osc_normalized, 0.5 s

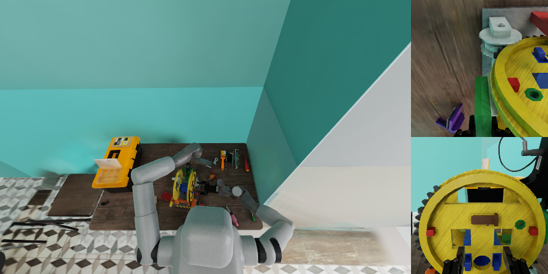R 366 61 156, 14 99 3, 99 -14 0, 52. L 490 147 181, 3 28 -96, -99 12 1, 18. Camera -48 -1 1192, 64 1 -77, 0 -100 -1

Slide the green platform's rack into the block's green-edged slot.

[0.000, 0.000, 0.000, 0.000, 0.000, 0.000, -0.50, -0.050, 0.004, -0.002, -0.025, -0.001, -0.006, 1.00]
